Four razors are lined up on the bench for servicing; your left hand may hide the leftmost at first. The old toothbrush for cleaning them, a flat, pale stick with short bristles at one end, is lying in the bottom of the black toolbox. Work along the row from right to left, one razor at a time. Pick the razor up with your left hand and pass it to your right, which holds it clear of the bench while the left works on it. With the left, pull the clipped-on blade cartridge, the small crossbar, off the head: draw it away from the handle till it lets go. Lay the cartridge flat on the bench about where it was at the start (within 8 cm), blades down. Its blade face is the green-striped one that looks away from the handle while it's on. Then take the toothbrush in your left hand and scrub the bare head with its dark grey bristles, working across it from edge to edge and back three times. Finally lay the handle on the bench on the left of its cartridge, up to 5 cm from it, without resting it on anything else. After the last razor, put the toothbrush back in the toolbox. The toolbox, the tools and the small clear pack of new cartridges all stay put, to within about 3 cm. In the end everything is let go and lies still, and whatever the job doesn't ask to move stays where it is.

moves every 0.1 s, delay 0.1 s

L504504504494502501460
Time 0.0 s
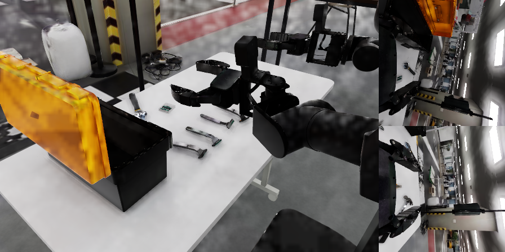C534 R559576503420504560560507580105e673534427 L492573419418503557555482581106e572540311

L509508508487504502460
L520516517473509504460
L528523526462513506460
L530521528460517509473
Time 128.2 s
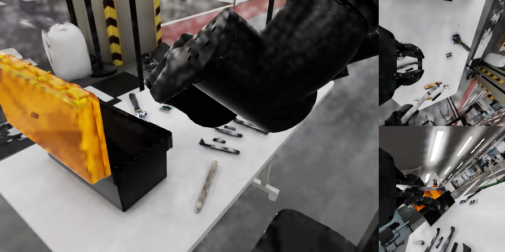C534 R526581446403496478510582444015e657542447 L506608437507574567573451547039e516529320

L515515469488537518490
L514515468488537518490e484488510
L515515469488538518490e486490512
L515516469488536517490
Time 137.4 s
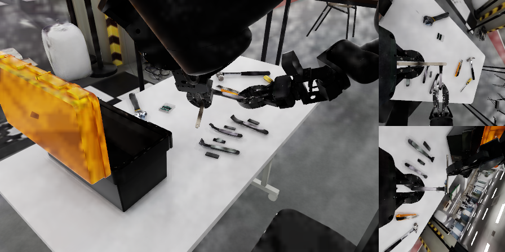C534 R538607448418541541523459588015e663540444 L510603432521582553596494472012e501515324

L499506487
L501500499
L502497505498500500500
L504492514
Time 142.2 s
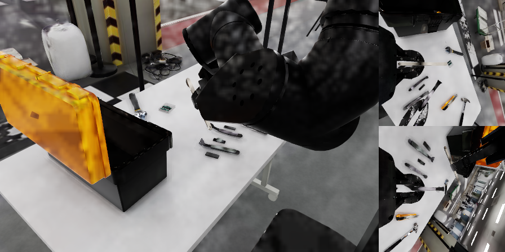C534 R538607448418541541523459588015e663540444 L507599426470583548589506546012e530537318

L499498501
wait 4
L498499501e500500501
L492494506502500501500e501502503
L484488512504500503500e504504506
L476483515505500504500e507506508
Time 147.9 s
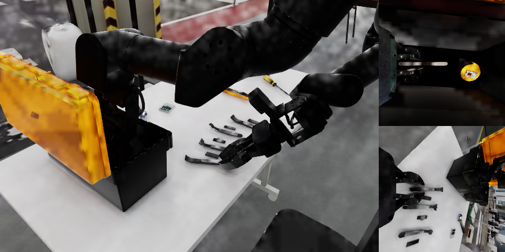C534 R521630400425565510511498599024e636548432 L452631390487599503556505583025e520535356

Le497498498
L499500498
hold
hold
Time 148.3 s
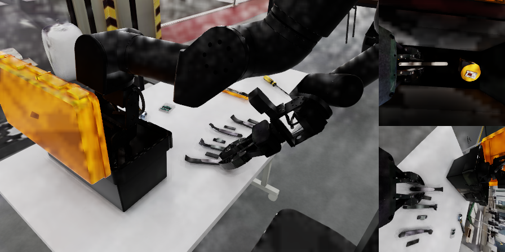C534 R521630401425565510512498599024e636548432 L452631390486599503556505583025e519535355

hold
hold
hold
hold
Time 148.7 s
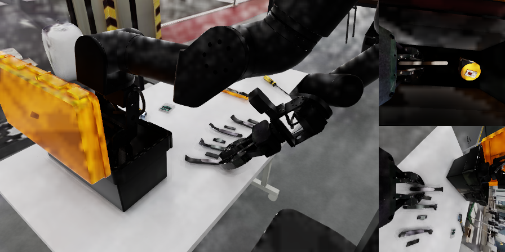C534 R521630401425565510512498599024e636548433 L453631390487599503556505583025e520535355

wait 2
R501494500 L500495500501500502500
R503489500 L500490501502500504500
R508477502 L500479502505500508500
R515469505 L500469504508501511500
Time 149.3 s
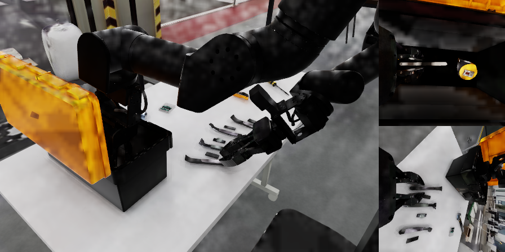C534 R522627402425566510512498599024e638548435 L452627390482598505556506583025e523538352

R523464517e530493529 L497459506510501514500
R529464528e535489536 L493452507511501515500
R533466536 L494445507512501516500e526509471
R535466537 L497441504512501516500e526507470
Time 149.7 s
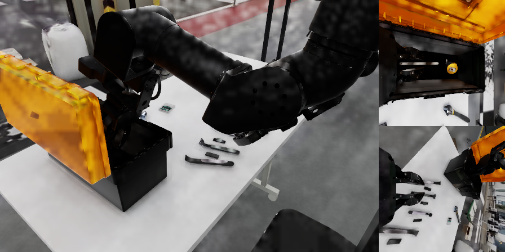C534 R533614410425566510511498599024e650544446 L450609394463591520556505582025e535544342

R536467540 L502440495510500515500
R536467540 L508441492509500514500
R533469538 L508457493507500510500
R531470535 L506473494505500506500
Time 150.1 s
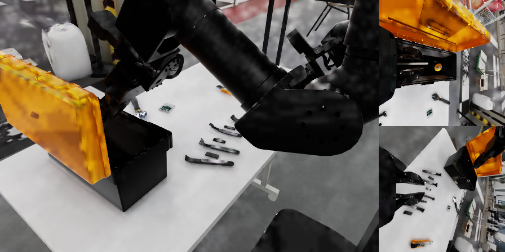C534 R547602427425566510512498599024e665533461 L451586393445577532556505583025e546546332

R522478524 L503488497502500503500e504498488
R514485515 L501496499e498498490
R506492505 L499500497
R502497501e505498497 L499501498
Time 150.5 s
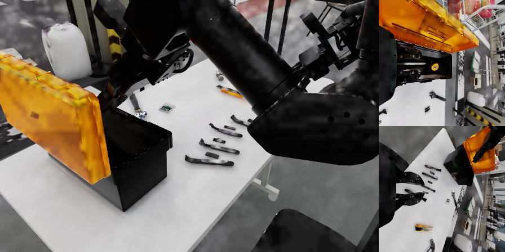C534 R555594436425566510512498599024e673523470 L453581392442574535556505582025e548546328

R500499498e504500495
R500499498
R499498498
R499498498
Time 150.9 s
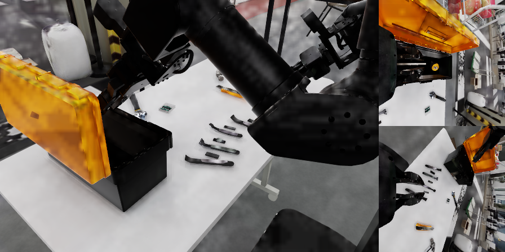C534 R556594436425566510512498599024e674522470 L452581392442574534556505583025e548546327

R499499499
hold
hold
hold
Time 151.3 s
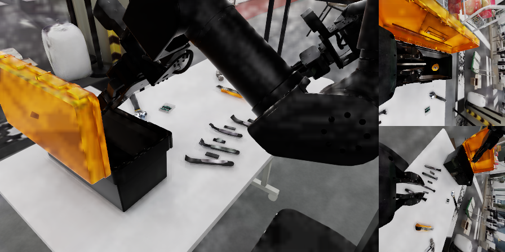C534 R556594436425565510512498599024e674522470 L452581392442574534556505583025e548546327

hold
hold
hold
hold
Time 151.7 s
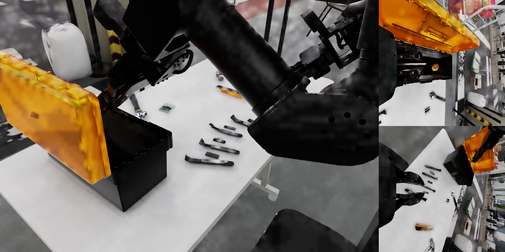C534 R556594436425565510512498599024e674522470 L452581392442574534556505583025e548546327

hold
hold
hold
hold
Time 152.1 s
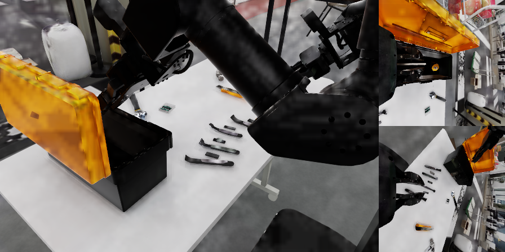C534 R556594436425565510512498599024e674522470 L452581392442574534556505583025e548546327

hold
